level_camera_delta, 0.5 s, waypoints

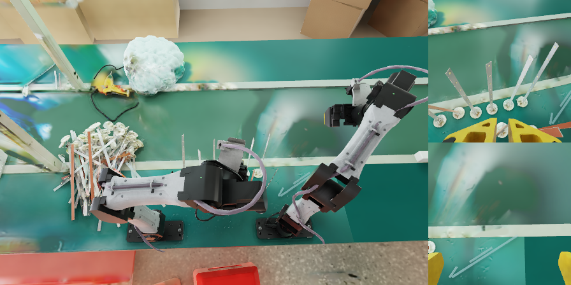R 409 684 465, -2 89 46, 100 2 1, 94. L 44 638 298, 23 56 79, 97 -5 -24, 8. Camera 980, -1 87 49, 100 1 0

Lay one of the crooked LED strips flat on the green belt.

R500500500 L503466534495496462492
